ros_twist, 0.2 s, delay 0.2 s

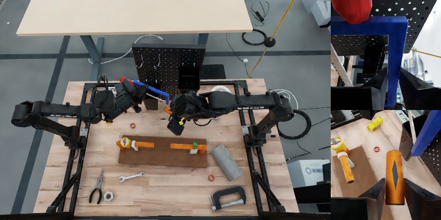R 44 -48 278, 32 58 -75, 87 -49 0, 22. L 134 65 342, 64 -77 -1, 0 -1 100, 13. Camera -314 -31 1029, 45 2 -89, 0 -100 -3

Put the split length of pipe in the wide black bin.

right_twist: {linear: {x: 0.067, y: -0.028, z: 0.090}, angular: {x: -0.02, y: 0.02, z: -0.36}}
right_gripper: {position: 0.010}
left_twist: {linear: {x: 0.098, y: 0.010, z: 0.069}, angular: {x: -0.01, y: 0.00, z: 0.63}}
left_gripper: {position: 0.000}
